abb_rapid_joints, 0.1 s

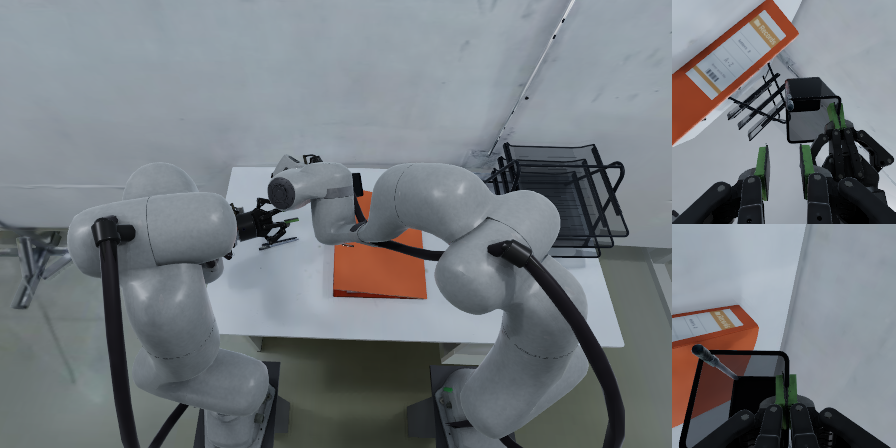R joints 31 22 15 -110 -65 130 -7, 561 87 201, 63 -24 -73, 77 21 60, 4. L joints -12 15 28 -150 -98 94 24, 458 184 164, 41 -90 -16, 74 22 64, 30. Camera -94 47 1144, 47 1 -88, 2 -100 0
T_ROB_R: MoveAbsJ [31.4,21.7,15.0,-110.1,-65.2,129.9,-7.0], vmax, fine, tool0;
T_ROB_R: g_MoveTo 3.5;
T_ROB_L: MoveAbsJ [-11.8,15.4,28.1,-149.5,-97.7,94.3,23.6], vmax, fine, tool0;
T_ROB_L: g_MoveTo 29.9;

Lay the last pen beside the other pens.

T_ROB_R: MoveAbsJ [31.3,21.4,15.1,-110.4,-63.4,130.6,-8.5], vmax, fine, tool0;
T_ROB_R: g_MoveTo 0.0;
T_ROB_L: MoveAbsJ [-12.1,17.0,27.1,-149.1,-100.9,93.5,23.5], vmax, fine, tool0;
T_ROB_L: g_MoveTo 30.3;
